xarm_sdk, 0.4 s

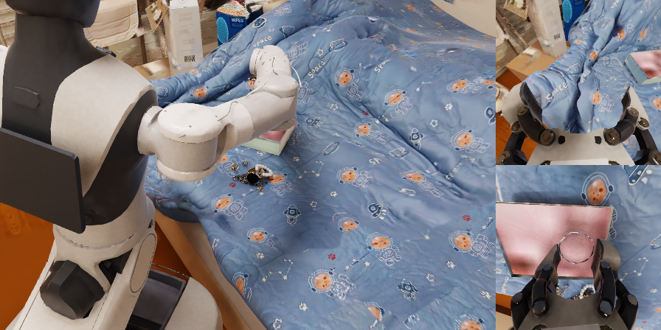R 621 -202 90, 31 1 -95, 3 -100 0, 50. L 456 230 216, 95 -17 -25, -17 -99 3, 126. Camera -601 -613 1041, 68 28 -67, 38 -93 0
right.set_servo_cartesian([621.2, -202.4, 89.6, -179.8, -18.0, 1.9])
right.set_gripper_position(337)
left.set_servo_cartesian([456.2, 230.0, 215.6, 173.1, -75.6, -2.9])
left.set_gripper_position(850)

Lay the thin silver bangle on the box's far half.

right.set_servo_cartesian([632.2, -202.0, 80.6, -179.9, -19.2, 1.8])
right.set_gripper_position(267)
